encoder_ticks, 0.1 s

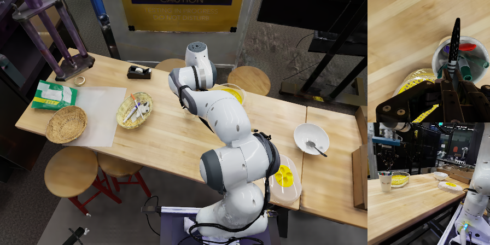R joints 4 4 9 -111 -1 115 60, 564 124 179, 0 -2 -100, 75 67 -1, 9. Camera -113 175 1202, 47 0 -88, 0 -100 0
2090,2098,2149,788,2038,3360,2735,9

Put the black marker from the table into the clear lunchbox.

2070,2154,2130,869,2046,3337,2717,0
